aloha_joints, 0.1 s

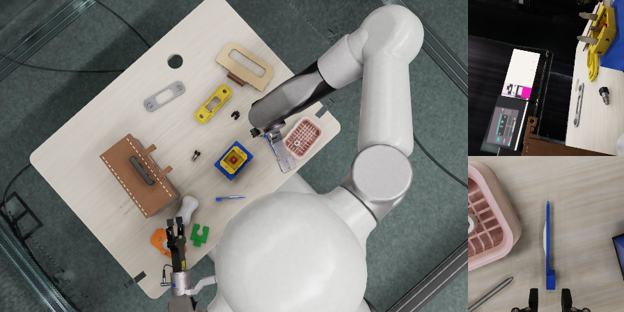R joints 76 48 -128 -109 -27 1 49, 239 -200 38, -6 1 -100, 29 96 0, 23. L joints 37 33 20 -80 75 -20 55, 214 177 107, 81 -59 1, -13 -20 -97, 60. Camera 182 -22 1421, 5 -4 -100, -67 -74 0
[0.639, 0.570, 0.353, -1.393, 1.311, -0.344, 0.959, 0.87, 1.327, 0.837, -2.235, -1.900, -0.464, 0.023, 0.855, 0.33]

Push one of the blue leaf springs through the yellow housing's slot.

[0.639, 0.570, 0.353, -1.393, 1.311, -0.344, 0.959, 0.88, 1.284, 0.824, -2.220, -1.873, -0.485, 0.026, 0.843, 0.32]
